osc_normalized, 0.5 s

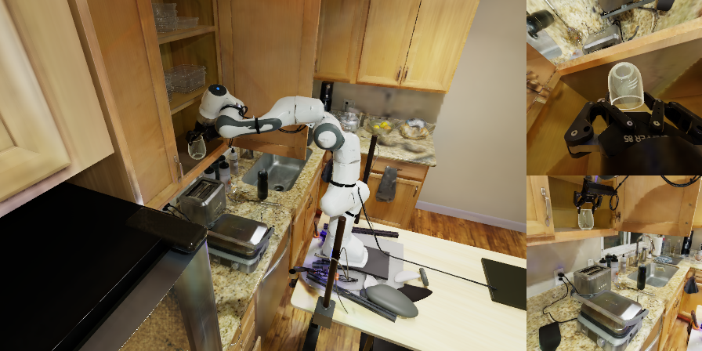R 713 55 597, 52 -18 -83, 32 95 0, 72. Camera -59 1104 1226, 32 -78 -55, -93 -38 0

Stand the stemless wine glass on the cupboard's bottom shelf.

[0.004, 0.004, -0.003, 0.000, 0.000, 0.000, 0.24]
